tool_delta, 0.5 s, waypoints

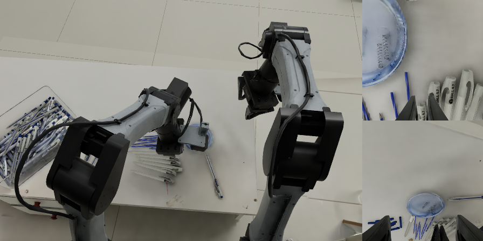R 175 699 410, -22 97 -5, 20 -1 -98, 60. L -14 802 326, 18 98 -6, -10 -5 -99, 12. Camera 839, 0 89 46, 100 0 0

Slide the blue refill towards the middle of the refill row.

R500500500500500500501 L499487498504493496499
